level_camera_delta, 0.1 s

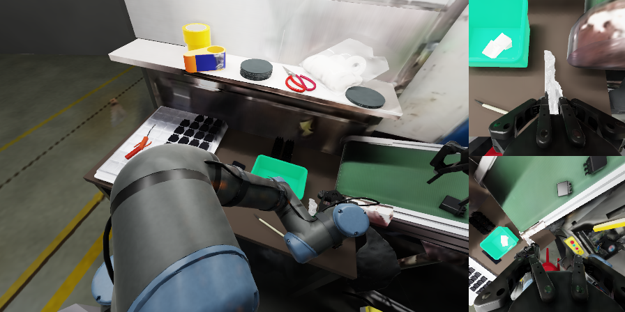R 494 375 235, 0 100 0, 50 0 -86, 60. L 322 720 298, 12 93 35, 94 1 -34, 16. Camera 778, 2 75 66, 100 -3 0

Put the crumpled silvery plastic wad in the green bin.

R500500500500500500501 L491486503500500500484
